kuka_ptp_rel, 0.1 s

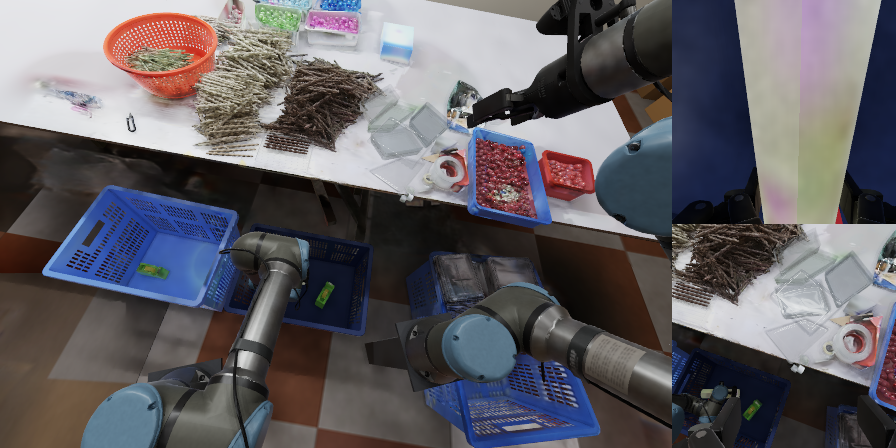R joints -73 -53 -112 -79 84 15, 366 -365 421, 47 2 -88, 0 -100 -2, 88. L joints -110 -204 -66 -6 110 71, 412 110 -658, 0 34 -94, -100 3 1, 58. Camera 50 13 739, 42 -16 -89, -19 -98 9

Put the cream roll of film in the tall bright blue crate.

L: PTP_REL {A1 0.08, A2 0.84, A3 -1.33, A4 0.73, A5 -0.15, A6 0.13}
L: GRIP(18.7)
